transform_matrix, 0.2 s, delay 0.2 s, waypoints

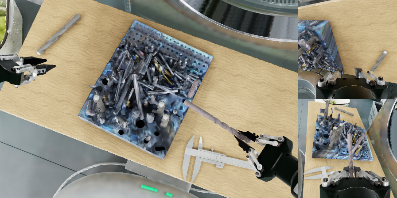R 357 -109 424, 35 62 -70, 94 -20 29, 11. L 372 345 378, 54 -45 -71, 26 89 -37, 31. Camera 202 34 1221, 20 7 -98, 34 -94 0
right matrix: -0.035 0.937 0.347 0.357 0.760 -0.201 0.619 -0.109 0.649 0.285 -0.705 0.424; gripper: 0.011
left matrix: -0.800 0.255 0.543 0.372 -0.021 0.892 -0.451 0.345 -0.600 -0.373 -0.708 0.378; gripper: 0.031

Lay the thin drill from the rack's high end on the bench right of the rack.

right matrix: 0.093 0.930 0.357 0.377 0.731 -0.307 0.610 -0.134 0.676 0.204 -0.708 0.374; gripper: 0.000
left matrix: -0.711 0.473 0.521 0.361 0.217 0.852 -0.477 0.331 -0.669 -0.226 -0.708 0.388
